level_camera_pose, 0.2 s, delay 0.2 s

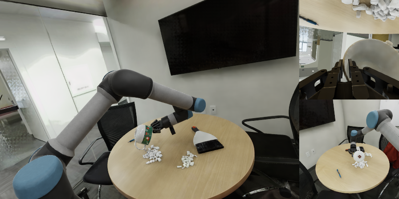R -109 426 862, -97 22 -1, 4 14 -99, 12. Camera 559, -6 25 97, 97 23 0
R473606465403522499504514401012

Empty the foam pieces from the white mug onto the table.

R481603477428570504513518402000
